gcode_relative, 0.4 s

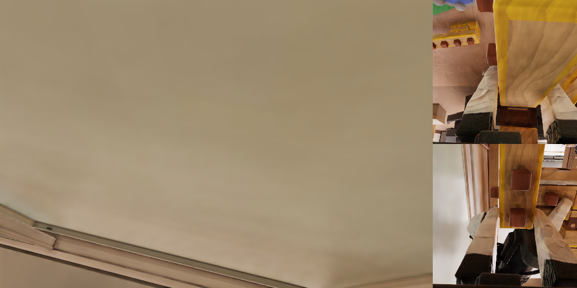R 262 -80 211, -1 96 -28, -100 -1 0, 31. L 196 -10 211, -36 -7 -93, 1 -100 8, 31. Camera 521 97 952, -45 -9 -89, -19 98 0

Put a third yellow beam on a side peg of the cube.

T1 G91 G1 X0.2 Y4.0 Z-0.8 A-0.2 B0.2 C-0.3 S0.0
T2 G91 G1 X0.0 Y0.0 Z0.0 A0.0 B0.0 C0.0 S0.0
